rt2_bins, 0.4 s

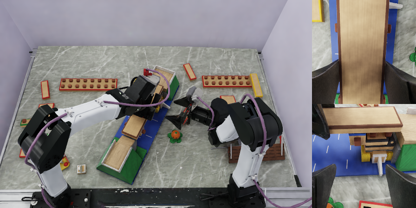R 331 -93 89, 47 88 -9, 88 -47 -1, 78. L 324 21 102, 56 -26 -78, -42 -91 0, 64. Camera -189 9 974, 52 -4 -85, -2 -100 3

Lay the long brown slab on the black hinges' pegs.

0 128 128 128 128 128 128 26 127 127 128 128 128 128 187
